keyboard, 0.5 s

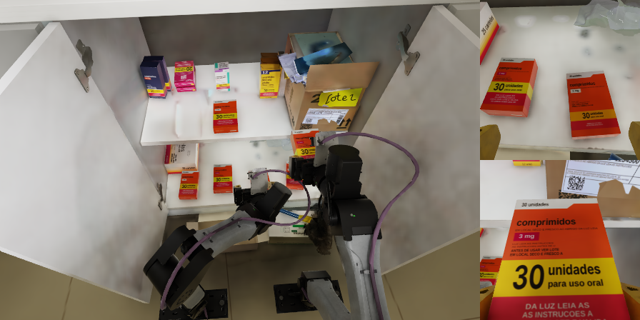R 186 571 399, -8 47 88, 100 -1 9, 77. L 41 787 432, -13 52 84, 99 3 13, 93. Camera 938, -1 82 57, 100 1 0

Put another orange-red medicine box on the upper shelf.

R> a24 r9 k1 x3 L> d19 f37 w6
